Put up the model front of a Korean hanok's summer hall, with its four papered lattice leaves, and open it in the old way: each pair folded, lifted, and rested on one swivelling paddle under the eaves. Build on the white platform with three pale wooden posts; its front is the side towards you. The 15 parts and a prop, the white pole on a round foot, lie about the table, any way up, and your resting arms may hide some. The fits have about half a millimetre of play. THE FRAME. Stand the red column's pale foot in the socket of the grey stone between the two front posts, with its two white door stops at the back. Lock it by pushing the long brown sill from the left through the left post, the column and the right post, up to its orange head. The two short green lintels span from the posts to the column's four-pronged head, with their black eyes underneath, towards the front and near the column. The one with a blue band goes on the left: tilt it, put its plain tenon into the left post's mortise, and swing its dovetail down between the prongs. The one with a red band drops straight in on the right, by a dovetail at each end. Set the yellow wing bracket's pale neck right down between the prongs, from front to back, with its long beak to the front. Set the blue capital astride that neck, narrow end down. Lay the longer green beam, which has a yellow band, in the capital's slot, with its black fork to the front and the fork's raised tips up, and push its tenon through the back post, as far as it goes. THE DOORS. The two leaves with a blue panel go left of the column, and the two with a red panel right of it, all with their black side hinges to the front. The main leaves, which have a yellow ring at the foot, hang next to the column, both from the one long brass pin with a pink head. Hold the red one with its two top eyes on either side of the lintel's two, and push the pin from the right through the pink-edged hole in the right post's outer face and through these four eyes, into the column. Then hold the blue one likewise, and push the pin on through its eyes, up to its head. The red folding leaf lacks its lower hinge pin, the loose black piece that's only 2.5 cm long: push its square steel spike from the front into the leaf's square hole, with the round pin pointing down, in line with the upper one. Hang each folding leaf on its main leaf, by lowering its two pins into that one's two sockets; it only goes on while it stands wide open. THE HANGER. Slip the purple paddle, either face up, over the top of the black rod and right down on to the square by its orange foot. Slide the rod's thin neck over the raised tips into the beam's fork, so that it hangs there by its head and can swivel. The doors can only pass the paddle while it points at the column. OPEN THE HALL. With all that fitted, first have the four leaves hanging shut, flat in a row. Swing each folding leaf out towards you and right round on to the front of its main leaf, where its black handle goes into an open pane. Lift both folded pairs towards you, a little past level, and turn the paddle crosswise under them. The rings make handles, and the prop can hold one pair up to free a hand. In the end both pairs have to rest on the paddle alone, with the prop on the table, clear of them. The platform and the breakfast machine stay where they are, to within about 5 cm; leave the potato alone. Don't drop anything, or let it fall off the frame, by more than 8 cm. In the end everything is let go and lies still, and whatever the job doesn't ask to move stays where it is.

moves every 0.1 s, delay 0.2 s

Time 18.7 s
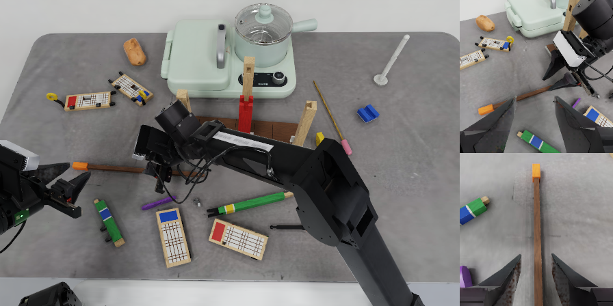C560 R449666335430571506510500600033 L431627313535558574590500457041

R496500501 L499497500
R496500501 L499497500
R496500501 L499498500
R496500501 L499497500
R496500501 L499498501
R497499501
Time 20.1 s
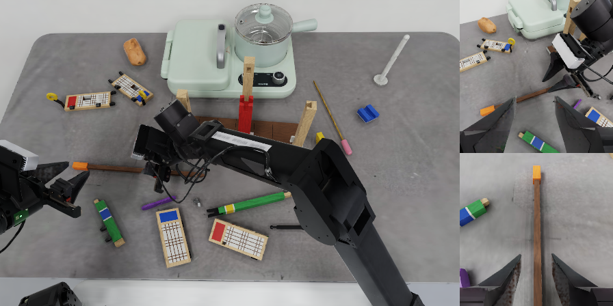C560 R448666335429571506509501600033 L431627314534557575591501458041

hold
R493506501
R486511503
R484516503
R484517501
R488513501
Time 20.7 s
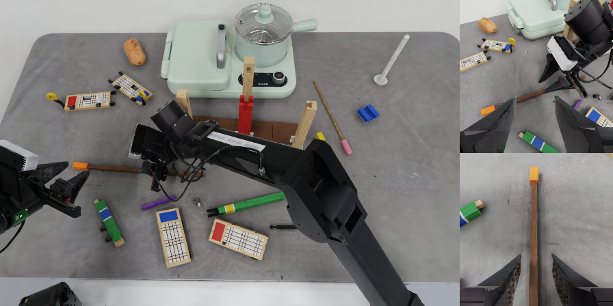C560 R444670336429570506508500600033 L430627314534557575591501458041

R491510502
R496505503500502500467
R500503502500502500467
R501501502500502500481
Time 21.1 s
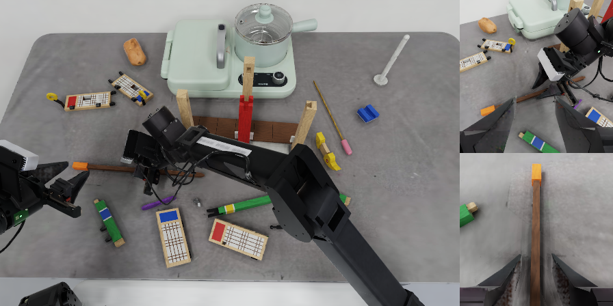C560 R440673336429570505507500600026 L431627314534557575591501458041

R501502501500501500491
R501501501500501499491
R501501501500501499491
R501489500 L505489504495499493500
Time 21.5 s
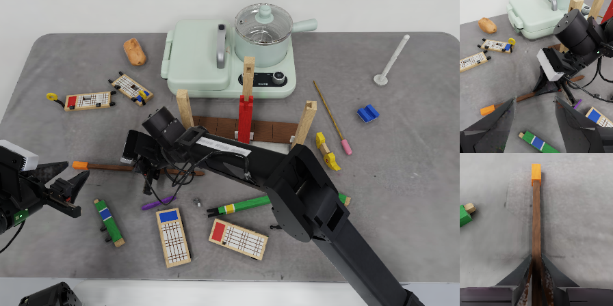C560 R440673337429570506508500600010 L431627314534557575591501458041

R501476500 L510477509490498486500
R508471486496502497491 L517464518482495478500
R513470472492502495491 L522457524475493472500
R525475456487503491491 L528457531468489469500
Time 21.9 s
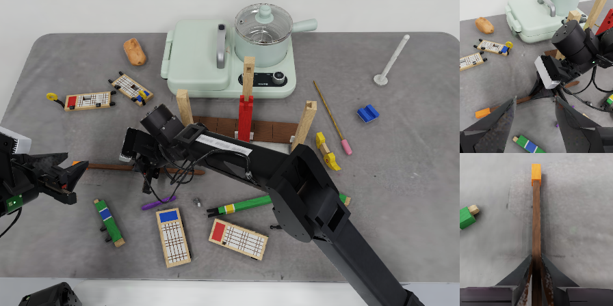C560 R441668335430571504508502600010 L434618318541559569590484460041

R536481448483504488491 L532463534463487468500
R545475451483505488491 L538472535459485471496
R548469456484506489491 L542479535457485474500
R550462464484507491491 L545491530457485479500
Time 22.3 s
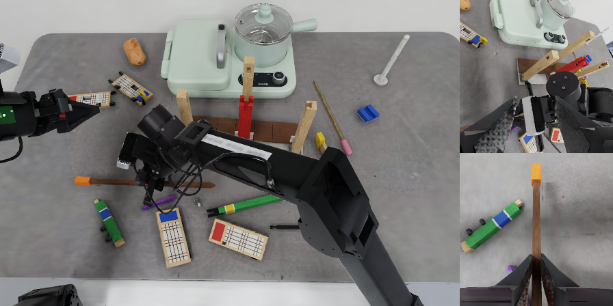C560 R452659317439579493512518598010 L445601333556566550580441488040

R552459471485509492491 L545500526458485483500
R552454481486512496491 L537506517466488488500
R552451487487515498491 L529509510473490492500
R548448497487520503491 L515506503484494496500
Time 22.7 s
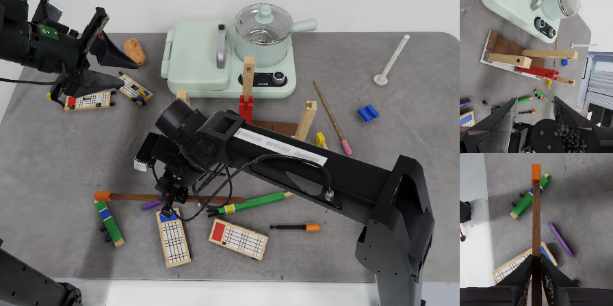C560 R469643306445582484524533591010 L462598345565571527564430532037

R546447503488525507491 L506504500492498498500
R538447516489532514491 L500503499496499500500
R531448525490537520491 L500504499
R519456530491537524491 L499505499
